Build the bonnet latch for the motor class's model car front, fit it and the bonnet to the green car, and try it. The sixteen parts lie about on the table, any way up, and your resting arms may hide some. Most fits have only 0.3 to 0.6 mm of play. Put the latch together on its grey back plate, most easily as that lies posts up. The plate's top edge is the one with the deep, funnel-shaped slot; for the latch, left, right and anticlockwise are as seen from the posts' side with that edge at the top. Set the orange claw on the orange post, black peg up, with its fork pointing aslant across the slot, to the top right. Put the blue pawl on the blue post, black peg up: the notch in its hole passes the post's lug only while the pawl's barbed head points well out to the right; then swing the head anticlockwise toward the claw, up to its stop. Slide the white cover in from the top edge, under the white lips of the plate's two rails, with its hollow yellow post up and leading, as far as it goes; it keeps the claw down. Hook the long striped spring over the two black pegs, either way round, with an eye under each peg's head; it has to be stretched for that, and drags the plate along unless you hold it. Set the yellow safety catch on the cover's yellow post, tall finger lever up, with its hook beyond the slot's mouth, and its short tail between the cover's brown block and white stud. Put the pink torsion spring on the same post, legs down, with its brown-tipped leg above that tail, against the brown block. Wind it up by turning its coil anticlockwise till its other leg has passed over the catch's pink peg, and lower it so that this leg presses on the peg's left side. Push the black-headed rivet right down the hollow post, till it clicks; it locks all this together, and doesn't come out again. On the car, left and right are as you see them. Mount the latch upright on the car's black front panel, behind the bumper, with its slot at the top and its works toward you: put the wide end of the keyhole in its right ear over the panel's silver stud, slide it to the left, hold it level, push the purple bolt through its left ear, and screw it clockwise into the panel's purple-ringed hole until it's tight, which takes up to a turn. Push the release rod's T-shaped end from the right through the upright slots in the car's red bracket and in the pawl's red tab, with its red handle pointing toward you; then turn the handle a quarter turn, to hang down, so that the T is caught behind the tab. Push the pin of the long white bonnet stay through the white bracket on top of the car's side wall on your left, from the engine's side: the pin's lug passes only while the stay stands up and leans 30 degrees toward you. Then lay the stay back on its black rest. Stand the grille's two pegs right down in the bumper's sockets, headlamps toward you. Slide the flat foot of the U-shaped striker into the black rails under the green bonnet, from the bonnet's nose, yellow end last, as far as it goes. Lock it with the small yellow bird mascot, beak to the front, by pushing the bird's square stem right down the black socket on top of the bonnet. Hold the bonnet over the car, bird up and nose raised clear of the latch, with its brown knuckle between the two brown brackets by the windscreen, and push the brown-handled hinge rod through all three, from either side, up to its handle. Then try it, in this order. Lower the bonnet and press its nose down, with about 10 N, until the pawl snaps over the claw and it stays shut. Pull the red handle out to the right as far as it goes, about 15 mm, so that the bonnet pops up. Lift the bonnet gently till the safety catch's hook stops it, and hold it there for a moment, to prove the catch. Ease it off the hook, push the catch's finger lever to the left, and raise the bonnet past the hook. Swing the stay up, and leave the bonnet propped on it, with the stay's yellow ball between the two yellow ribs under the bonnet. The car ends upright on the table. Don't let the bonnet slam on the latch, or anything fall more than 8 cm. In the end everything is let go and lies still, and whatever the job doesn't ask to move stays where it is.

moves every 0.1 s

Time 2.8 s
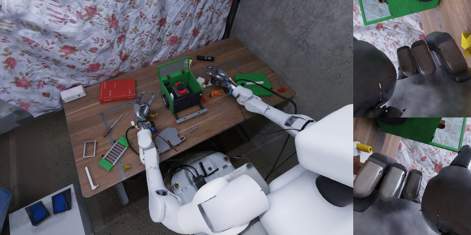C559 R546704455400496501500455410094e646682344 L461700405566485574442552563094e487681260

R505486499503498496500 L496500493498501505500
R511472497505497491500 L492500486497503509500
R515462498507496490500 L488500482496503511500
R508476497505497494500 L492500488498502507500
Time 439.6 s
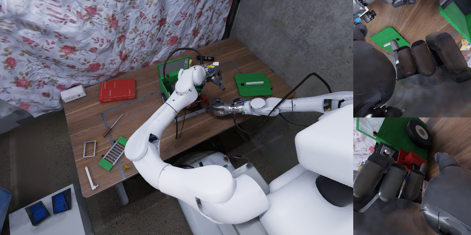C559 R554729414462518591592501539022e675652355 L556673401546587480493526596046e469646301

L492492505505484488495
L488494504504484489495
L482497504503483490500
L477499504503483490500
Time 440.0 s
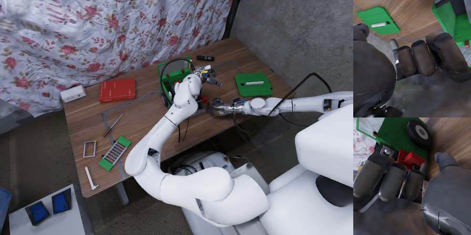C559 R554729414462518591592501539022e675652355 L550671404561579498473522594041e468655291

L471503502503482491500
L466506500503482492500
L465508498502483493495
L464510497501484495495
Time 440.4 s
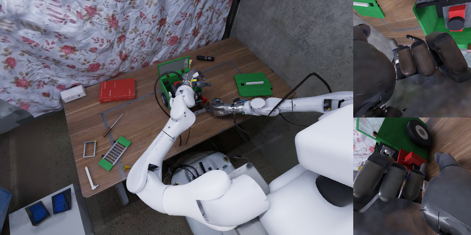C559 R554729414462518591592501539022e675652355 L538672404567573516455522587038e469662280

L471509497500488496500
L472510495500489496500
L468511494501487497500
L465514493500487497500
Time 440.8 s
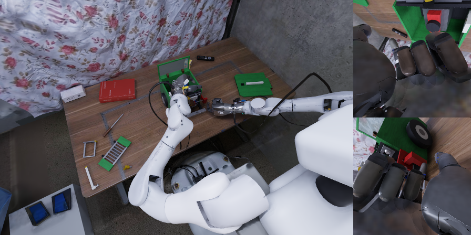C559 R554729414462518591592501539022e675652355 L525675403566569529441523578036e471666271

L480509495500492498500
L479509494500492499500
L472510492500490499500e502504481
L467514491499489498500
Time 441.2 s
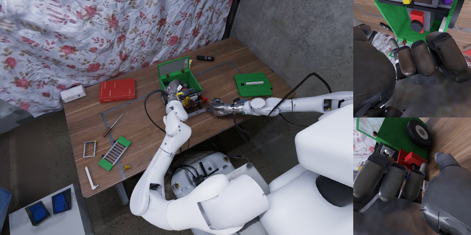C559 R554729414462518591592501539022e675652355 L513679401562568539431524568036e473669264

L476511493500492499500
L481510493500493499495
L482509492499494499495
L483508493499495499500
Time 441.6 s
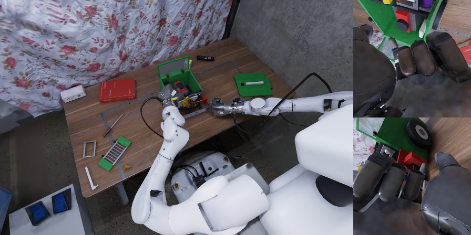C559 R554729414462518591592501539022e675652355 L505683398559567545425526561031e474671259

L486506495500496500500
L489505496500496500500
L491505496500497500500
L493504497500497500500
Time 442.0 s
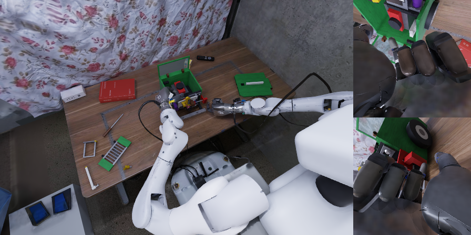C559 R554729414462518591592501539022e675652355 L501685397557567548422525557031e475671256

L493503497
L494503497500498499500
L493503497500498499500
L495503498
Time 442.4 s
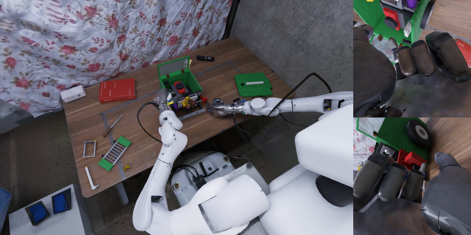C559 R554729414462518591592501539022e675652355 L498686396556567549421526555031e476672254

L498501499
hold
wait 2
L487506494499495500500
L474512489499491500500
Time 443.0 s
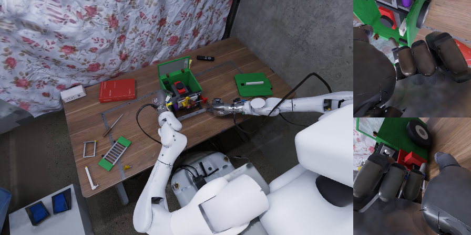C559 R554729414462518591592501539022e675652355 L494687394554567551418526552031e476672253

L470515486499490500500
L479512489499493500500
L478512488499493500500
L473513486499492500500
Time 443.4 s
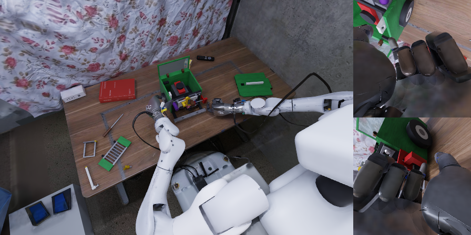C559 R554729414462518591592501539022e675652355 L484692389547568556413526542031e479673247

L469516483499491500500
L479511487499493500500
L480511486499493501500
L475512484499492501500
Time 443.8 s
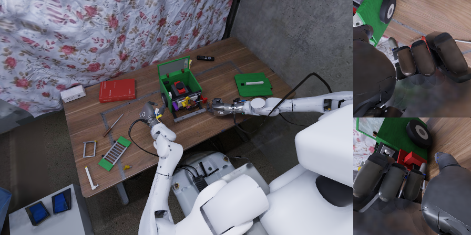C559 R554729414462518591592501539022e675652355 L475696384540569560409525532031e482674242

L471515481498491501500
L479512486498493500500
L480511485498494500500
L476512482499493501500
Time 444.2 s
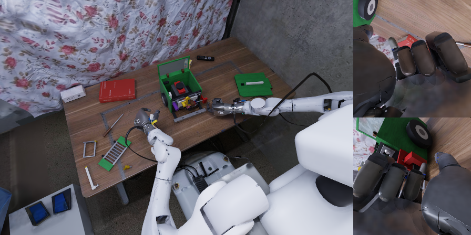C559 R554729414462518591592501539022e675652355 L465701378533571562406525523031e484675237

L471515479498491502500
L480512485498493501500
L481511484498494501500
L477512480499493501500
